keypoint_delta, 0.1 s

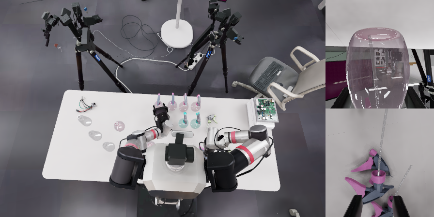R 326 1270 106, 10 96 -24, -27 -21 -94, 39. L -30 1298 471, -23 42 88, -97 -1 -25, 69. Camera 1386, 0 95 32, 100 0 0

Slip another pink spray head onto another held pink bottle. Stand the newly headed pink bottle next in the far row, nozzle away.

R500500500499499496501501504 L501500501535499510467498492
